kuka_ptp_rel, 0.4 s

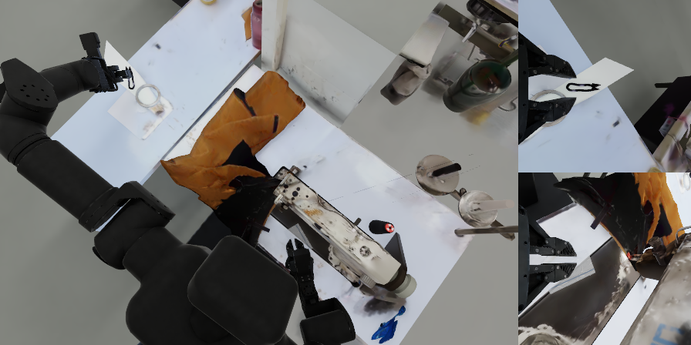R joints 32 -52 23 -148 -24 51 -5, 212 -99 21, 40 46 -79, 77 -64 1, 14. L joints 0 105 -53 -77 144 12 11, 257 796 95, 29 41 -87, 82 -58 0, 41. Camera 169 36 1076, 15 12 -98, 65 -76 0

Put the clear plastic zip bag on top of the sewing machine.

R: PTP_REL {A1 0.64, A2 0.35, A3 1.53, A4 -0.64, A5 1.05, A6 0.12, A7 -1.24}
R: GRIP(14.2)
L: GRIP(41.6)
